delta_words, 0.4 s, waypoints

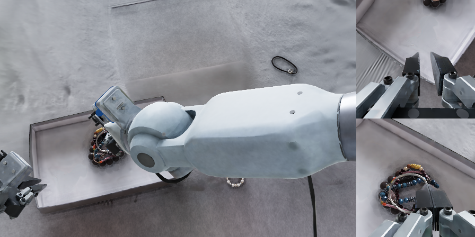R -117 780 290, -36 87 35, 66 -3 75, 2. L -248 755 172, 30 88 36, 77 0 -64, 14. Camera 862, 2 92 38, 100 -2 0

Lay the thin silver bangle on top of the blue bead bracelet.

R left 3 near 1 tipleft 1 close 2 L right 0 tipaway 0 close 1
